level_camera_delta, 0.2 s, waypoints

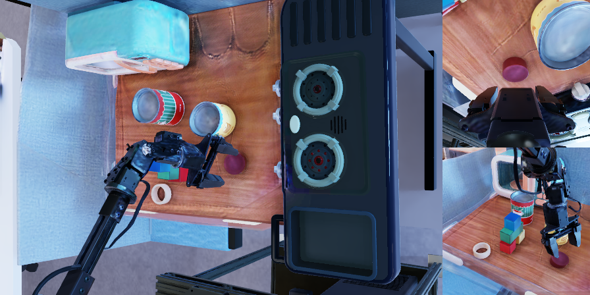R -437 697 -29, 33 93 -15, 48 -3 87, 51. Camera 755, -53 85 0, 85 53 0

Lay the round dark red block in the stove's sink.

R497508501498493499501
